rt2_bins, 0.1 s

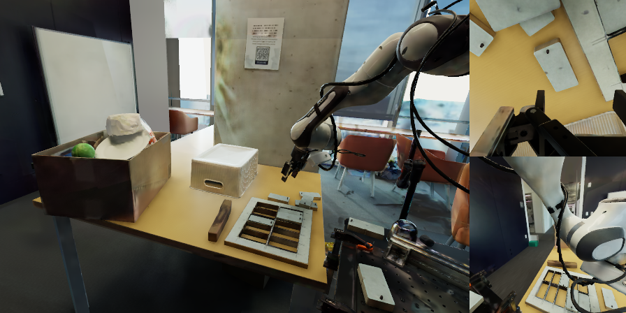R 602 -435 145, 29 -9 -95, 30 95 0, 73. Camera 352 525 559, 46 -83 -32, -86 -50 5

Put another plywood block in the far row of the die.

0 131 124 123 128 128 145 43
